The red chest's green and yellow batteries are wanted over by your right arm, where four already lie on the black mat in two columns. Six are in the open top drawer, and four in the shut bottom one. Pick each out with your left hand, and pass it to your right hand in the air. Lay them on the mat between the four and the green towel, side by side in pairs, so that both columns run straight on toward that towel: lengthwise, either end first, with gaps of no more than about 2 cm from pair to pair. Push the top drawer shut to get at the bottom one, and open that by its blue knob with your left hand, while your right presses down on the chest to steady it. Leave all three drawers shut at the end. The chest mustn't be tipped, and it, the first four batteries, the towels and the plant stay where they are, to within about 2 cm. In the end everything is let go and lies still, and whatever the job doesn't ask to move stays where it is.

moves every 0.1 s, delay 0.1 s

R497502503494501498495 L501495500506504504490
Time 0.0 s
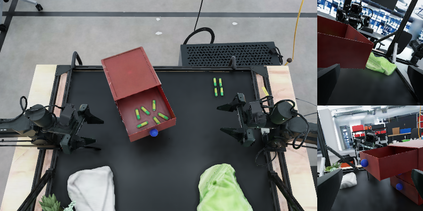C566 R551702327401489500499515599080 L449708318599498484484465408080

R493504507488503496495 L503490501511509508490
R492504509485503495493 L503486501514511509484
R492503509485503495500 L504489500514511510489
R492504509485503494493 L504490502514511510484
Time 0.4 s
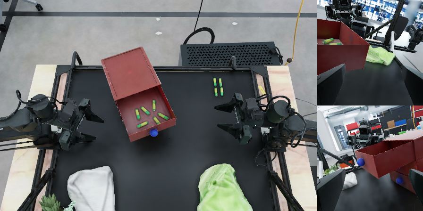C566 R549704330400496506504532595072 L450704318595514473476478405061

R492505508485503494495 L504489502514511509489
R492502508485503496493 L503488502514511508484
R493502508485503496495 L504488502514510508489
R493502509485503496493 L504491503514510509484
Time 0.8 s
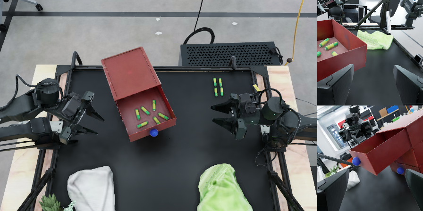C566 R546705333400503509510548587064 L451700319589529464465491407045

R492502509485503495495 L505492503514511510489
R492503508485503495493 L507493504514511510485
R492504508485503495500 L507493504514510510490
R493505507488503495493 L510495506512508508494
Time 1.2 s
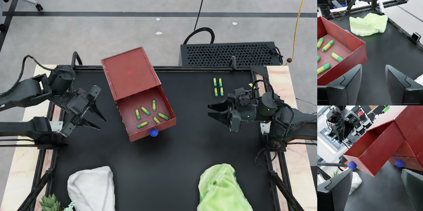C566 R543706337402513513518566573055 L454697320575551458450503413023

R494503506490502496495 L511494507510507506500
R495502505491501497500 L512495508508506506500
R497502504493501498500 L508496506506504504500
R497503503494501498500 L509498506506504504500
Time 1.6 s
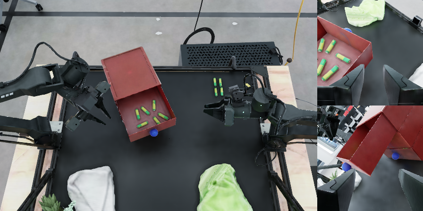C566 R540708339403521513524573564050 L458696323568561459443508418022

R496502503493502497500 L511500507507505505500
R495502504492502497500 L512500508508506505500
R496502504492501497500 L511500507507505504500
R496503504493501497492 L511501507506505504500
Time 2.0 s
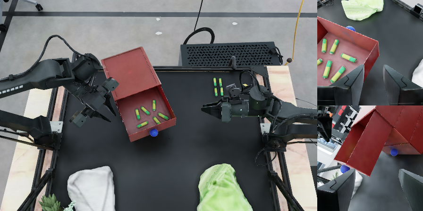C566 R539709341404525513528578556050 L462696325561569460437511423022

R496502504493501498492 L511502507506505505500
R496502504493502498495 L512503508507505505500
R497502505493502497500 L513503508507505505500
R498501503495501498500 L508502506505503503500
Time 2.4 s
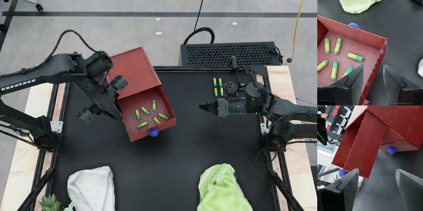C566 R538710342405530512532582548043 L467697328553576462431513429022

R497502503495501498495 L507503505505503503500
R496502503493501498495 L509505506506504504500
R496502504492501497500 L512506508508505505500
R496503504492501497500 L511506507507505504500
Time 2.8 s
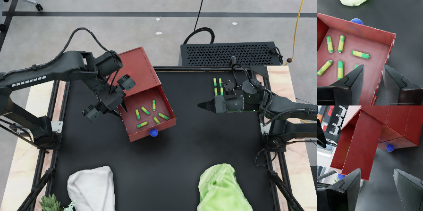C566 R536711344407534511535585540038 L471699330547581465426514434022

R496502504494501498500 L509506507508506506500
R497502503494501498500 L508507507510507507500
R498502502495501498500 L507507505509507506500
R498501502496501499500 L506507505509507506500
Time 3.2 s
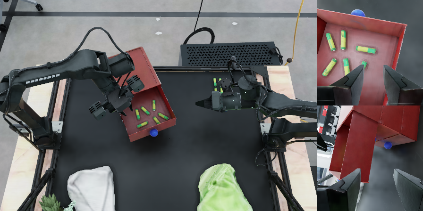C566 R535712345408538509539587531038 L475702333536589472418515444022

R498501502496501499500 L506507504509507507500
R498501501497501499500 L505506504509507506500
R498501502496501498495 L504505504508505505500
R498502503495501498495 L503504503507505504500
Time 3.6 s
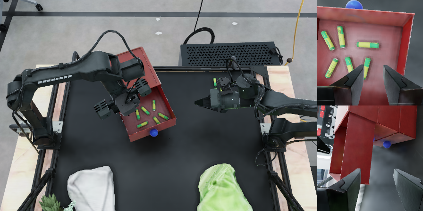C566 R534712346409539509540588527037 L477704334527594479413514453022

R497502503495501498500 L502503503505504503500
R497502502495501498500 L503503502505504503500
R497501502495501498500 L502504502505503503500
R498501503495501498500 L502504503505503503500
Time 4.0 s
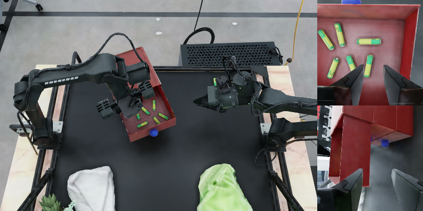C566 R533713347410542508543588520033 L478706335521597485410513459022

R497501503495501498495 L502504503504503504500
R497501502495501499495 L502503502505503503500
R497502502495500499500 L502503502505503503500
R498502503495501498500 L502504502505504503500
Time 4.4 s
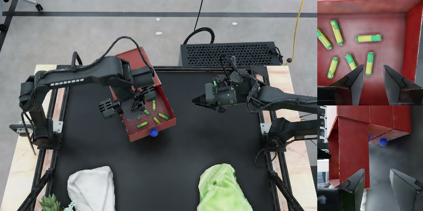C566 R532714348411545505545588512029 L479708336515598491407511465022

R497501503495501498495 L502504502504504503500
R497501502495501498495 L502504502504503503500
R498502503495501498500 L502504502505503503500
R498501503495501498500 L502504502505503503500
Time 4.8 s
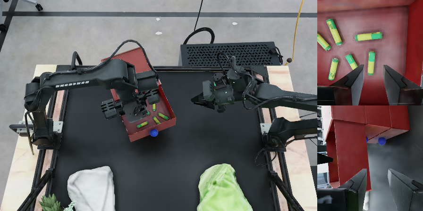C566 R531714349412548504548588507025 L479710336511599495405509469022

R497501503495501498500 L501504502505503503500
R497501503495501499500 L501503502504503503500
R499502501497501499500 L501502502503502502500
hold
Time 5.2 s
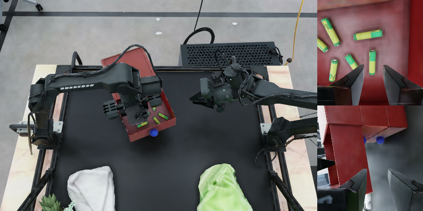C566 R531715350413550502550587501024 L480711337507600501404507474022

hold
hold
hold
L501506500499500501500
L502511500498500502500
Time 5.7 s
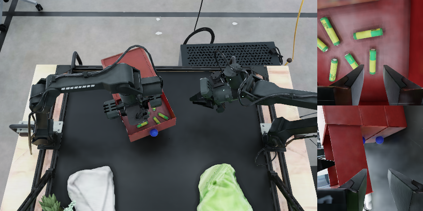C566 R530715350413550502550587500024 L480712337506600502404507474022

L502515501498500502500
L501511500
L501511500499500501500
L501513500
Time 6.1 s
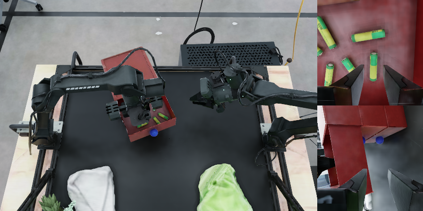C566 R530715350413550502550587500024 L480717337504600500404504474022

L500515500
L500511500499500501500
L501507499
L501506499
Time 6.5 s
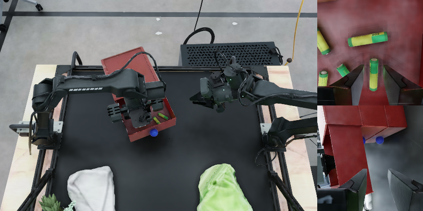C566 R530715350413550502550587500024 L480721337503600499404503474022

L500505500
L500503500
L500501500500500500478
L500500499500500500478
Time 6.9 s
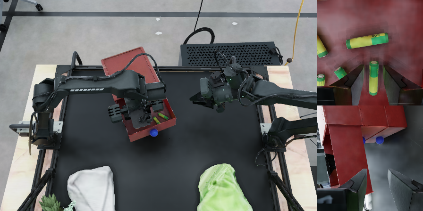C566 R530715350413550502550587500024 L481723337503600499404503474017

L500500499500500500490
L499500500500500500492
L499500500500500500492
L499501500500500500492
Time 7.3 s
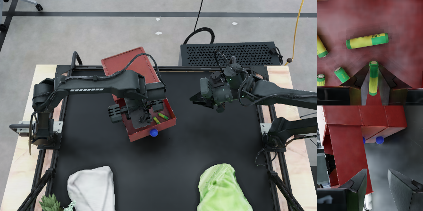C566 R530715350413550502550587500024 L480723337503600499403503474009

L502495501501502496492
L504489501501504491492
L505487501501504489492
R496497500500499502500 L506488503502503490492
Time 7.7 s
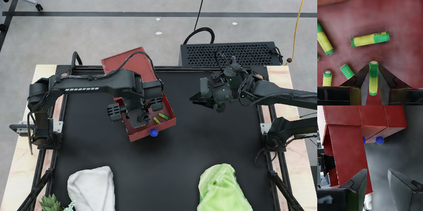C566 R530715350413550502550587500024 L482719338513599499403512478009

R491494501500499504500 L507488504502503491492
R490492500500500504500 L508488504501504491492
R490492500500500504500 L508488504501504491492
R489492500500500505500 L508489503501503491492
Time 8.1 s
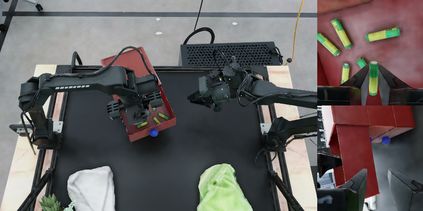C566 R527712350411546501546589500024 L485715339525597500405525482009

R488491500500500506500 L508490503501503492492
R488490500500500505500 L508490503501503492492
R487491501500500505500 L508490503501503492492
R488491501500500505500 L508491502501503493492
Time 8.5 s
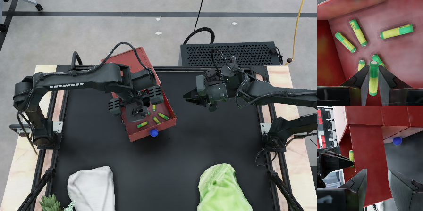C566 R523709350408540501540592500024 L488711340535594500407534486009

R489491501500500505500 L507492503501503493492
R488490501500501505500 L507492503501503492492
R487490500500500506500 L507492503501503492492
R487490500500500506500 L508491502502503492492
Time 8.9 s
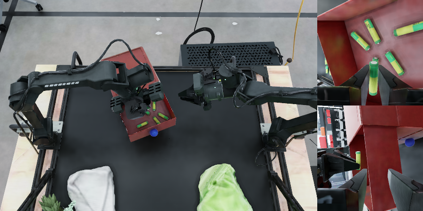C566 R518706350406533501533594501024 L491708341545590500411544490009

R489492500500500505500 L506492502501503493492
R489491500500500505500 L506492503501503493492
R489491501500500505500 L507492503501503493492
R488490501500500505500 L507492503501503492492
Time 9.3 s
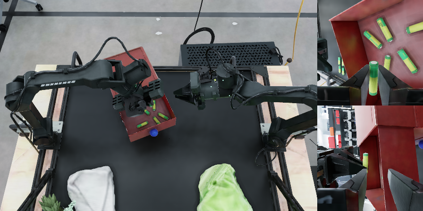C566 R513702350403525501525597501024 L494705343555584499416554495009

R487490500500500505500 L507491503501503492492
R489491500500500505500 L506492503501502493492
R489491501500500505500 L508491503502503492492
R488492500500500505500 L509489503502504491492
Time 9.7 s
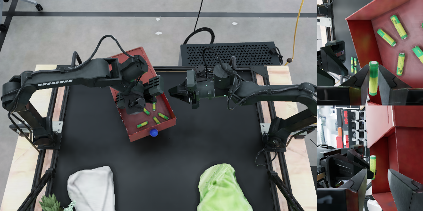C566 R509699350402520501520598501024 L497702344562578498422562498009

R488491500500501506500 L509488504501504490492
R492494500500501504500 L506492502501502493492
R497497501 L502498500500501497492
hold
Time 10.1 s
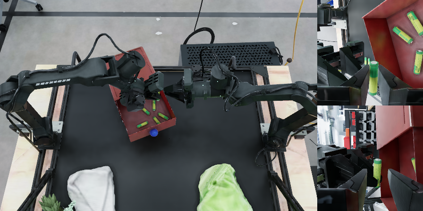C566 R505696350401513502513599500024 L500698345570571496429570502009

hold
hold
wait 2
R494501499
R488503498
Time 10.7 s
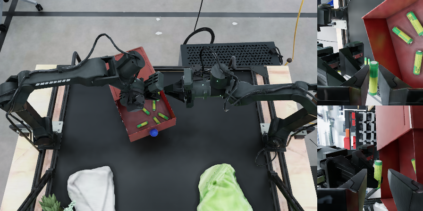C566 R504696351401514502514599501024 L500698345570571496429570501009

R485504497
R490502499
R493501499
R494502499
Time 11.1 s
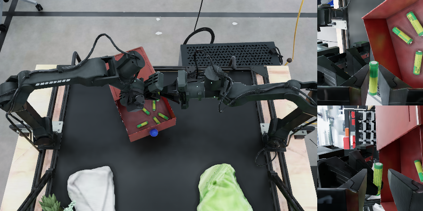C566 R500697350401514502514599501024 L500698345570571496429570502009

R495501499499500500494
R497501500499500500494
R499501500500500500477
R500501500500500500480
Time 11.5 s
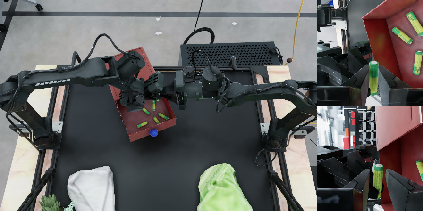C566 R498698350401514502514599500014 L500698345570571496429570502009

R500501500500500500491
R500501500500500500491
R500500500500500500491
L500499500500500500514
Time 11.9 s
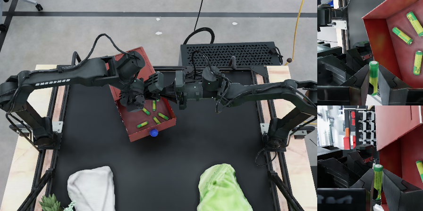C566 R498698350401514502514599500009 L500698345570571496429570502009

L500499500500500500513
R501500500 L498498500500500500511
R502500500 L497497500
R507502499500500498491 L493499500498496503500
